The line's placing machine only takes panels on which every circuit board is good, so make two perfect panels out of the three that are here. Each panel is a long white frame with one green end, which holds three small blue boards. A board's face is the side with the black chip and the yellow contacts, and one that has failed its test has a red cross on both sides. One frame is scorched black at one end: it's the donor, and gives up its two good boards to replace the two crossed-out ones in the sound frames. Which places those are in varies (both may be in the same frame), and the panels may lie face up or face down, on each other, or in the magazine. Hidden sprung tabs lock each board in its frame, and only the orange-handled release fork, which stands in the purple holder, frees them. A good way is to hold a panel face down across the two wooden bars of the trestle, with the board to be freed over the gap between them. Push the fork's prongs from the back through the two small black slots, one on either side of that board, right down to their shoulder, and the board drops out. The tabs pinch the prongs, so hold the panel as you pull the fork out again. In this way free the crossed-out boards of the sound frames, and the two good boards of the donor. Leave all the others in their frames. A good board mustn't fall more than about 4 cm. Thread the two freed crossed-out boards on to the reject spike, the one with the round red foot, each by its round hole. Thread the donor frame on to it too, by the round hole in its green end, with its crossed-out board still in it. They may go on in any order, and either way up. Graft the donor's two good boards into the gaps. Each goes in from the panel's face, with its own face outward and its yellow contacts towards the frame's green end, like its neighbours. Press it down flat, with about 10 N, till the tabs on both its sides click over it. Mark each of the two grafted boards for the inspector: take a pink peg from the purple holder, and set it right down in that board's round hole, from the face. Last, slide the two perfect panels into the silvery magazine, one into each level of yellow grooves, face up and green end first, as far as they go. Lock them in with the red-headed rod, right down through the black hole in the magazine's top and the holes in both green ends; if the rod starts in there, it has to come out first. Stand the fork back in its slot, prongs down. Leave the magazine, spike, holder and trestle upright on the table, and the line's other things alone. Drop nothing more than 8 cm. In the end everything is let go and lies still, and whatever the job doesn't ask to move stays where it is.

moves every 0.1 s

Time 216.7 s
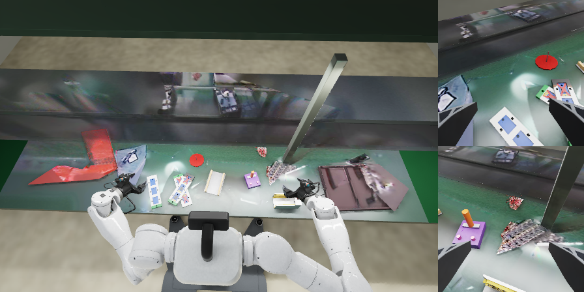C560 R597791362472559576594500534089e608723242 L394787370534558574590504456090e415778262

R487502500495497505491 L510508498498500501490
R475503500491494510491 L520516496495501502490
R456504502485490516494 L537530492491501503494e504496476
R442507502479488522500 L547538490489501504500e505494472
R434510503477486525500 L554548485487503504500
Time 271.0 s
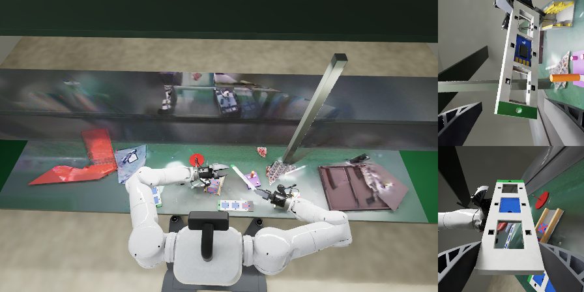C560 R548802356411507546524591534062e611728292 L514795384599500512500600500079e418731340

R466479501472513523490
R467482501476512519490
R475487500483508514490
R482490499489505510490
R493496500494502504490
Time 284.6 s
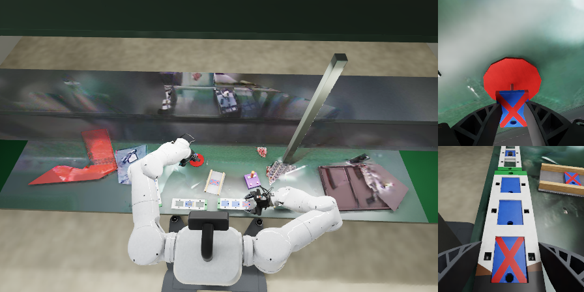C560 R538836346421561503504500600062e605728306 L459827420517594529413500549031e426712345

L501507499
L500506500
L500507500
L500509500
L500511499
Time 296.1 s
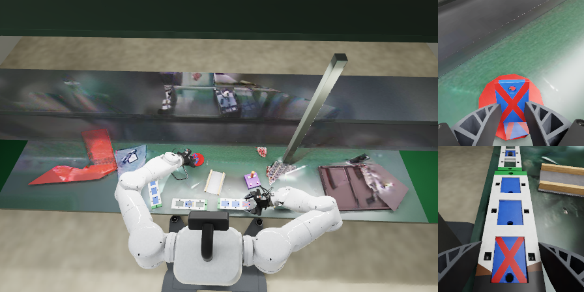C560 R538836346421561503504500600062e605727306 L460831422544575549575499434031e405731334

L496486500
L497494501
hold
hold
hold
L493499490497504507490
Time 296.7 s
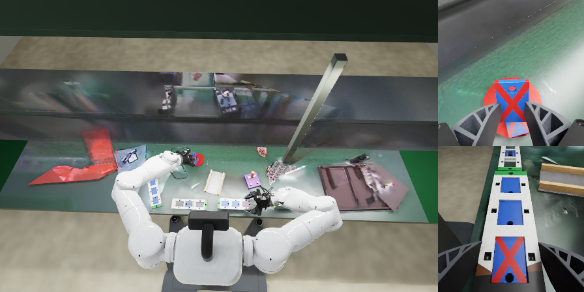C560 R538836346421561503504500600062e605727306 L459829422544575550575499434031e403729334

L488498480493509513490
L480493468489516521490
L473492457485521528490
L470493454484524532490
L471496454484525533490
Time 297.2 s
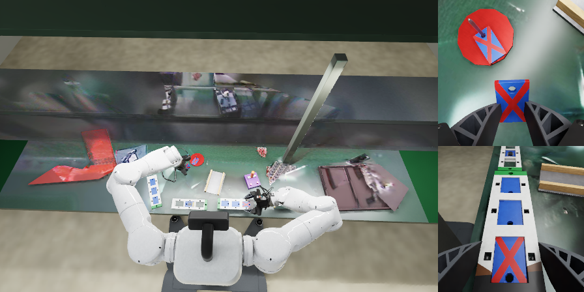C560 R538836346421561503504500600062e605727306 L446829402517597519550508414031e404715337

L472503453484525532490
L472508453484524531490
L479520464488518524490
L488529476492512516490
L493530485495506508490
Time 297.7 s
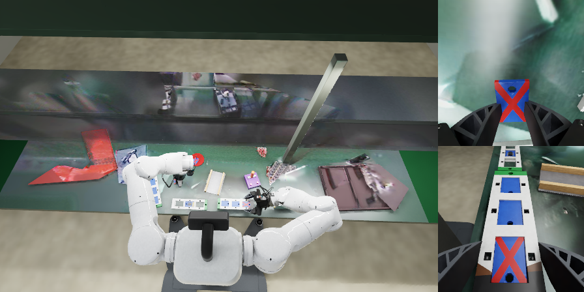C560 R538836346421561503504500600062e605727306 L434837382472596498514502401031e422712344

L498527492497502502490
L499518498e511511502
L499512497e510506502
L500505500
L500503499
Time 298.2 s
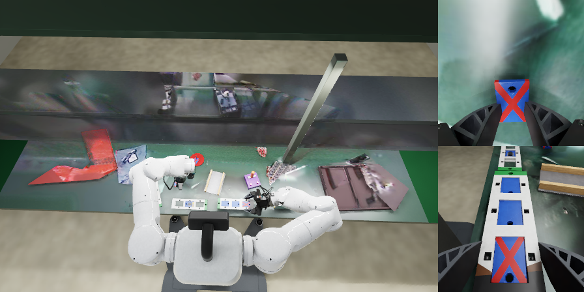C560 R538836346421561503504500600062e605727306 L433844381471596497513500401031e426716345

L500502499
hold
hold
L500501499500500500514
L500501499500500500510
L500501499500500500506
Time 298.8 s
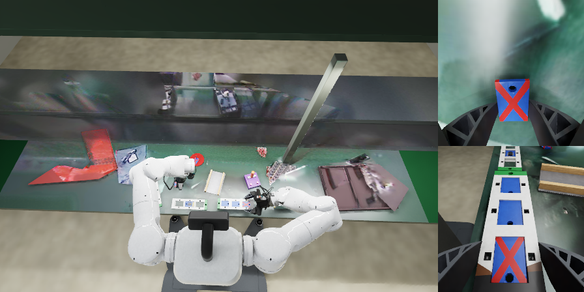C560 R538836346421561503504500600062e605727306 L433844381471596497513501401041e425716345

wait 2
L500501498
L500489499
L500477500
L502471503502500488500
L504472503504499475500
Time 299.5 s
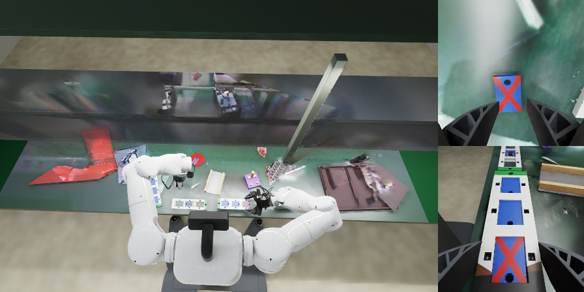C560 R538836346421561503504500600062e605727306 L435837380483599497511499401041e419710343

L501476505505497466500
L503482505506498461500
L499493501505497466500
L497502499503497472500
L497512498501498485500
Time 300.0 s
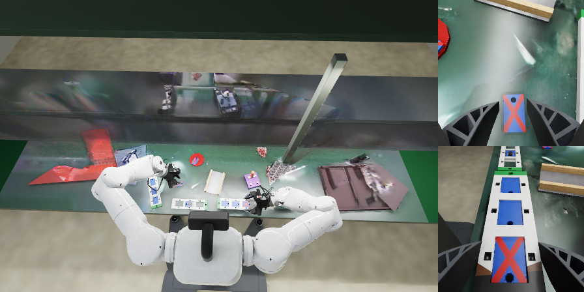C560 R538836346421561503504500600062e605727306 L439831382539592505512500401041e395710330

L494519498499498497500
L501512499
L501504500
hold
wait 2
L501505501
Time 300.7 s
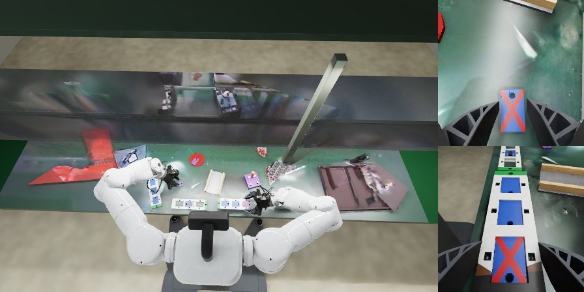C560 R538836346421561503504500600062e605727306 L437836382542591505514499401041e395714330

L501510501
L501516500500501500500
L501518499
L500516498
L500512498
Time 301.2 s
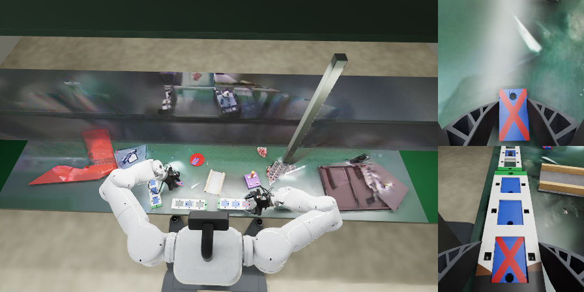C560 R538836346421561503504500600062e605727306 L437843382542591505513499401041e398719332

L500507500
L501504500
L500502500500500500477
L500501500500500500477
L500501500500500500487
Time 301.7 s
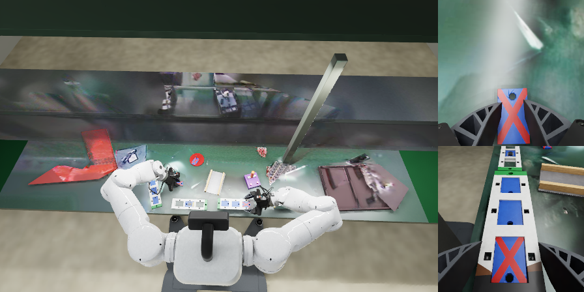C560 R538836346421561503504500600062e605727306 L438844382542591505513499401031e398719332

L500500500500500500487
L500500500500500500487
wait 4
L501487501
L501474502
L509466520501492500490
L516465535501484500490
L527465549501479499490
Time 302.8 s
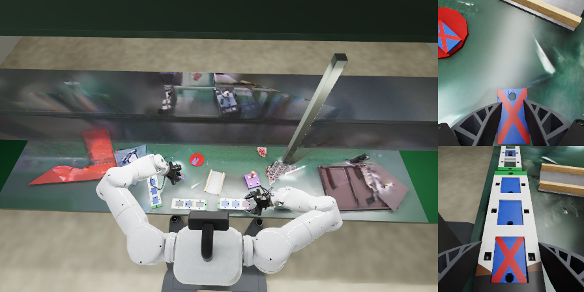C560 R538836346421561503504500600062e605727306 L442832391540591511530498405031e398714333

L532466557501475500490
L536472562502474500490
L537477562502474500490
L532490551501477500490
L528500543500480499490
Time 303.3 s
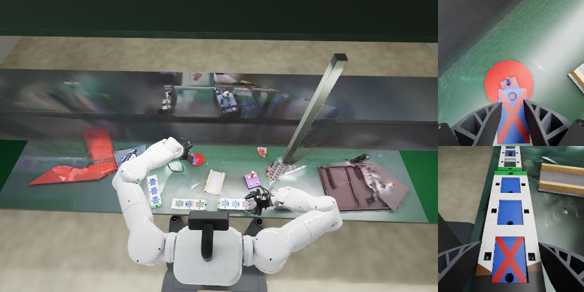C560 R538836346421561503504500600062e605727306 L457821420530591529570500429031e410715340

L516513523500489500490
L509520508500497500490
L501515499
L500505499
L500500500
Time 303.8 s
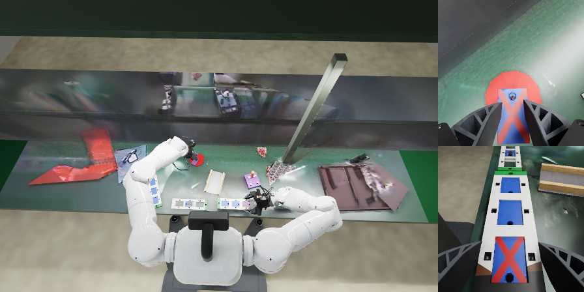C560 R538836346421561503504500600062e605727306 L461826424528591531574500433031e417721342

hold
L500505499
L500509499
L500511498
L500510498
L500509499
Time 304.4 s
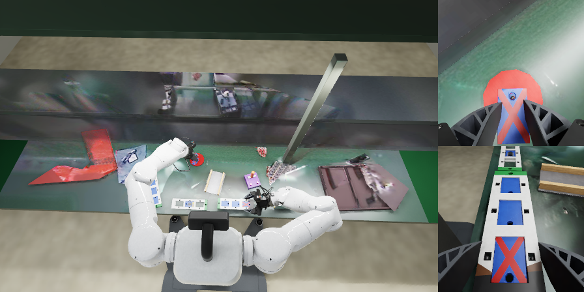C560 R538836346421561503504500600062e605727306 L461829424529591531575499433031e418724342

L500508499
L500509499
L499510499
L500514499
L500518499
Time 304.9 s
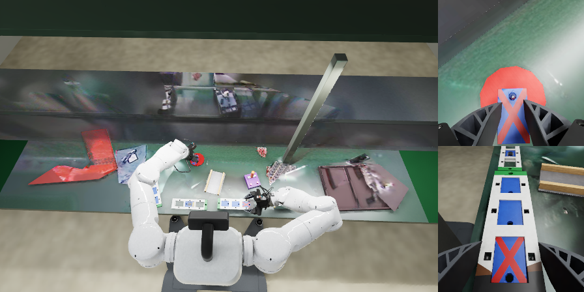C560 R538836346421561503504500600062e605727306 L461834424529590531575499433031e421727342

L500517498
L499513498
L499509499
L499507499
L500505499
